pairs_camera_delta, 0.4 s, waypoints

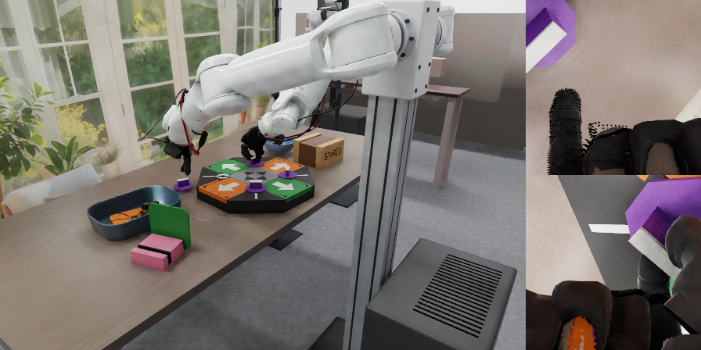R -33 -55 1414, 1 93 38, 69 27 -67, 9, tips 0 -144 190, 7 -147 179, 0 -131 118, 8 -123 102, 20 -127 101. L -262 -15 1306, 6 96 27, -44 -21 87, 34, tips -34 138 191, -17 173 186, -19 132 96, -3 134 89, 8 132 78. Camera 550, 0 -92 -38

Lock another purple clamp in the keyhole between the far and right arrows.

R: position x=-2 y=-1 z=+1 rotation rx=+0.0 ry=+16.2 rz=+6.8 grip=-9 thumb thumb_x=+1 thumb_y=+0 thumb_z=+0 ring ring_x=+0 ring_y=+0 ring_z=+0 little little_x=+0 little_y=+0 little_z=+0 | L: position x=+0 y=+0 z=+0 rotation rx=+0.0 ry=+0.0 rz=+0.1 grip=+2 thumb thumb_x=+1 thumb_y=+0 thumb_z=+0 index index_x=+0 index_y=+0 index_z=+0 middle middle_x=+0 middle_y=+0 middle_z=+0
